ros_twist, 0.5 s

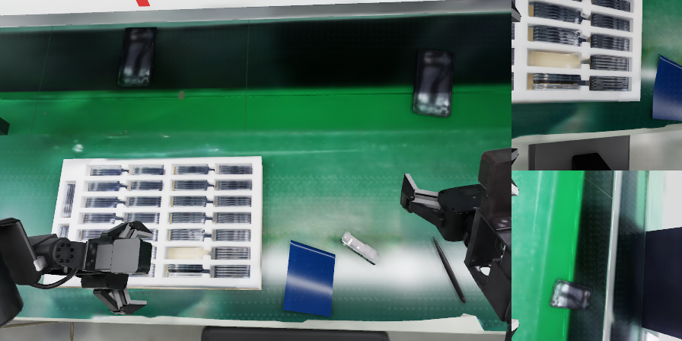R 362 -219 213, 80 14 -58, 15 -99 -2, 107. L 219 252 92, 0 -42 -91, -100 -1 0, 107. Camera 149 1 853, 31 9 -95, 3 -100 -8

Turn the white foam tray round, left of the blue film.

finished: true
